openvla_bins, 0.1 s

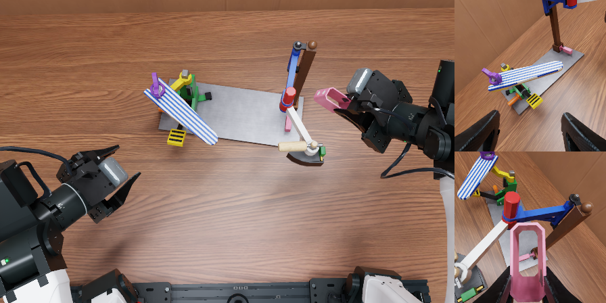R 202 -79 664, -60 -31 73, 50 -86 5, 23. L -177 23 656, 58 -52 62, 63 77 5, 51. Camera 912, 0 -33 -95

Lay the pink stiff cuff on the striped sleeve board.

123 132 124 134 124 122 0 132 129 126 134 130 136 141
